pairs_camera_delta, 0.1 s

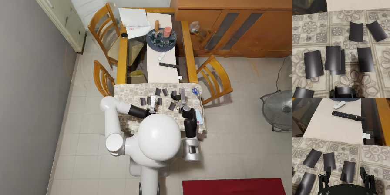R 278 -32 1213, -12 -58 81, 99 -13 5, 69. L 52 114 1263, 3 -16 99, 100 6 -2, 43. Camera 1278, 1 -31 -95

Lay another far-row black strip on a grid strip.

L: position x=-3 y=-8 z=+2 rotation rx=-1.0 ry=-0.2 rz=+0.2 grip=+13
